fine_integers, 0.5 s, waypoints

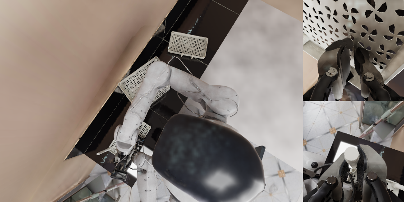R 271 237 272, -16 80 -58, 98 20 1, 10. L 299 177 45, 54 13 -83, -84 1 -54, 2. Camera 210 -18 1196, 8 -16 -98, -91 -42 0
27064,23696,27157,-14510,-17853,-7591,1035,29920,17708,4465,-18676,18238,-4235,187

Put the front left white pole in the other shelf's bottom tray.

27381,24043,28839,-14394,-17718,-7832,0,29638,17616,4270,-18821,18302,-4161,272
